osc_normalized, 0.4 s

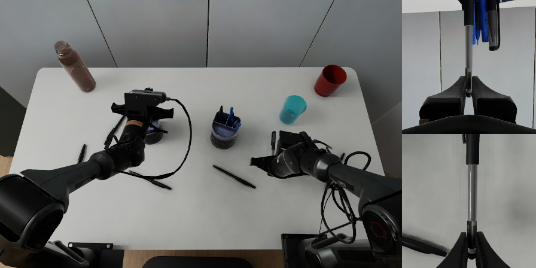R 232 -233 62, 13 3 -99, -21 -98 -6, 7. L 431 124 194, 94 -13 -32, 14 99 0, 7. Camera 11 -8 863, 40 -1 -92, -3 -100 0

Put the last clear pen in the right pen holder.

[0.032, 0.066, 0.085, 0.121, 0.049, -0.222, 1.00, -0.008, 0.005, -0.092, 0.000, 0.000, 0.000, 1.00]
